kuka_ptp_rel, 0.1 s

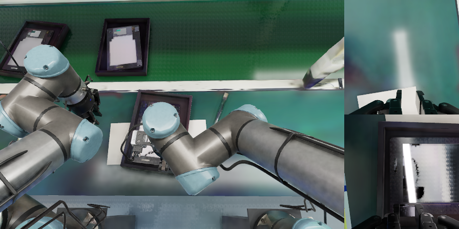R joints 125 -88 133 -135 -90 132, 244 28 63, 1 1 -100, 99 -12 1, 28. L joints 62 -102 136 -125 -90 72, 359 267 108, 0 0 -100, 98 -17 0, 26. Camera 74 -14 779, 40 3 -91, 0 -100 -4

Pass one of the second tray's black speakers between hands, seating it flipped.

R: PTP_REL {A1 0.00, A2 0.07, A3 0.04, A4 -0.11, A5 0.00, A6 0.03}
R: GRIP(0.0)
L: GRIP(26.0)
